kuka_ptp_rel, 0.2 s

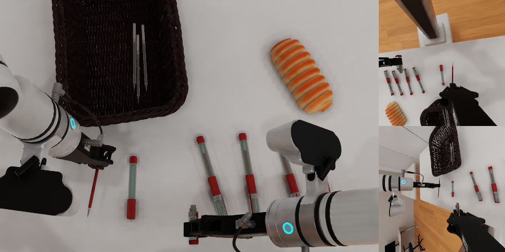R joints 30 79 -140 -109 83 39 47, 214 0 138, -1 71 -70, 2 -70 -71, 13. L joints -61 -75 -33 -86 92 -64 133, 315 150 94, -2 -16 -99, 12 98 -16, 3. Camera 150 -2 848, 28 2 -96, 2 -100 -1

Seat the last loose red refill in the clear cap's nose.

R: GRIP(0.0)
L: PTP_REL {A1 3.97, A2 -0.70, A3 -6.34, A4 3.47, A5 -8.06, A6 3.90, A7 7.08}
L: GRIP(0.0)
